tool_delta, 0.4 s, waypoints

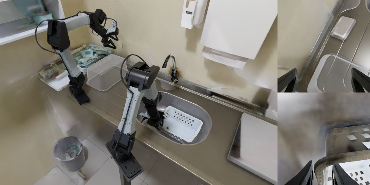R 135 818 644, 37 93 -8, 61 -18 77, 28. L -155 478 1090, 68 72 15, -10 29 -95, 80. Camera 733, 0 64 76, 100 -1 0

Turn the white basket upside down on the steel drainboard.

R500500500500500500472 L496507496490505496501
